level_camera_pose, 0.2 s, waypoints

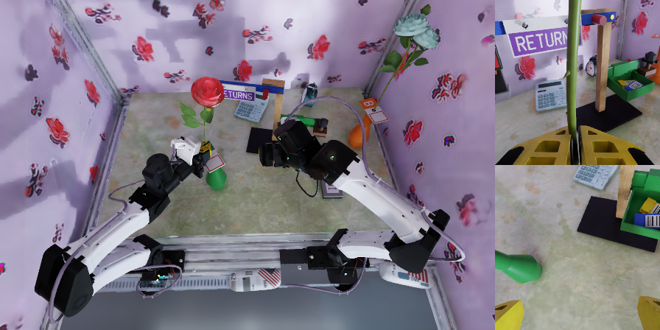R 78 663 439, -29 71 64, 96 19 23, 78. L -140 687 476, 60 9 79, 79 5 -61, 4. Camera 942, -2 86 51, 100 2 0
R520666360471571564596519523078 L465672369560509579579505439004

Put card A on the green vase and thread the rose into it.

R519666360471571564596519523078 L465673370559511580580504440000
